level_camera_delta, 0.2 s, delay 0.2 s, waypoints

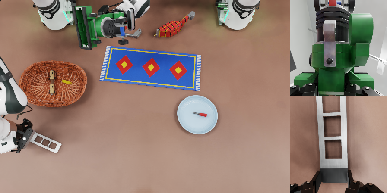R -587 1022 163, -1 100 4, -39 4 -92, 50. L -200 683 539, -34 -61 -72, -6 -75 66, 41. Camera 1039, -2 94 33, 100 2 0

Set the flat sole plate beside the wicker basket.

R500498502500499500518 L500500501500499500460
